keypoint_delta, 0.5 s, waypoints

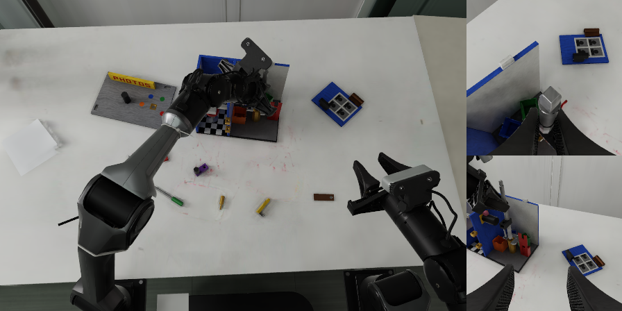R 259 655 225, -30 39 87, 95 1 32, 44. L 72 756 450, 54 70 46, 65 0 -76, 12. Camera 957, 1 94 35, 100 -1 0

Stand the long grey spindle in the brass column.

R502500500498495503506493505 L497502503493498511508498493
